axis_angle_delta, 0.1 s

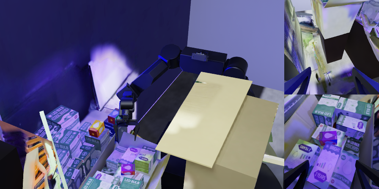R 788 -197 334, 70 28 -66, 37 -93 0, 84. L 377 57 172, 82 -36 -45, -41 -91 -1, 74. Base. Camera 1876 350 1427, -76 -32 -56, -39 92 0

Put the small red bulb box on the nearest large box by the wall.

right position: 1.1 0.3 -0.5; rotation: -0.02 0.91 0.42 1.0; gripper: 8.5
left gripper: 7.5
base: 0.0 0.0 0.1
